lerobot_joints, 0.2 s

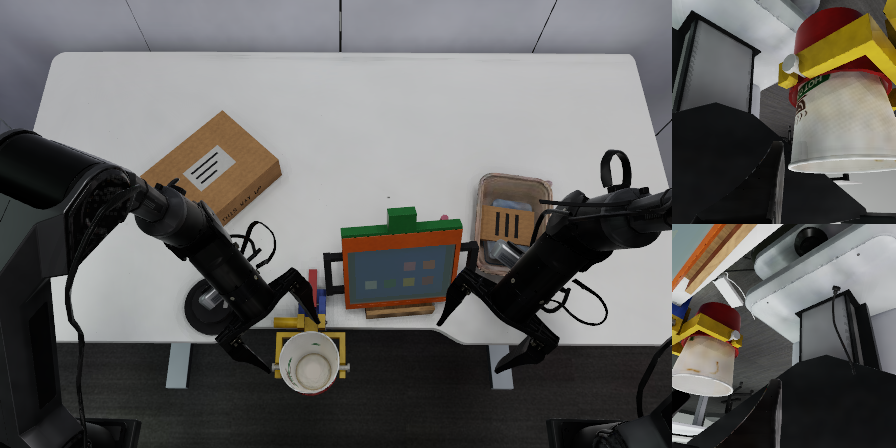R joints 9 111 -34 38 49 13, 141 -181 139, -43 41 -80, -63 -77 -6, 90. L joints -22 127 -46 -58 48 -15, 148 79 91, -49 -50 -71, 72 -70 0, 89. Camera 10 -2 857, 39 2 -92, 1 -100 -1
{"right_j1.pos": 8.8, "right_j2.pos": 110.5, "right_j3.pos": -34.5, "right_j4.pos": 38.2, "right_j5.pos": 48.9, "right_j6.pos": 12.7, "right_grip.pos": 90, "left_j1.pos": -22.3, "left_j2.pos": 126.5, "left_j3.pos": -46.1, "left_j4.pos": -58.4, "left_j5.pos": 47.9, "left_j6.pos": -15.0, "left_grip.pos": 89}

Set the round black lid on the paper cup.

{"right_j1.pos": 8.8, "right_j2.pos": 110.5, "right_j3.pos": -34.5, "right_j4.pos": 38.2, "right_j5.pos": 48.9, "right_j6.pos": 12.7, "right_grip.pos": 91, "left_j1.pos": -17.8, "left_j2.pos": 121.8, "left_j3.pos": -44.1, "left_j4.pos": -50.5, "left_j5.pos": 44.3, "left_j6.pos": -20.9, "left_grip.pos": 88}
